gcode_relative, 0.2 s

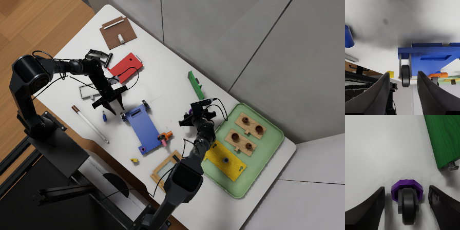R 469 -141 24, 31 46 -83, 83 -56 0, 61. L 259 121 70, -23 -67 -70, 94 -33 0, 38. Camera 204 -239 1191, 16 14 -98, 64 -77 0

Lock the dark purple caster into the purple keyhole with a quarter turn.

T1 G91 G1 X0.4 Y0.4 Z-0.9 A0.0 B0.0 C0.0 S20.8
T2 G91 G1 X0.0 Y0.0 Z0.0 A0.0 B0.0 C0.0 S37.2
